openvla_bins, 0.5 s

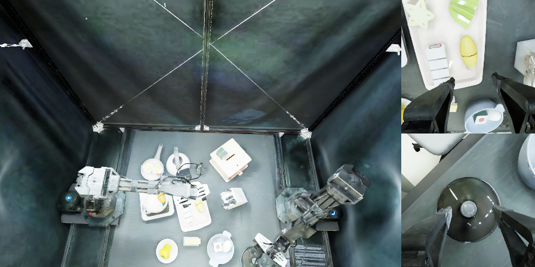R 246 549 1048, -44 72 53, -70 -65 30, 52. L -23 301 1086, 14 38 91, 94 -34 0, 49. Camera 1241, 2 -44 -90

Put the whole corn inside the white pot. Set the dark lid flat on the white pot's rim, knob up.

128 128 128 128 128 128 217 135 141 155 127 120 114 206
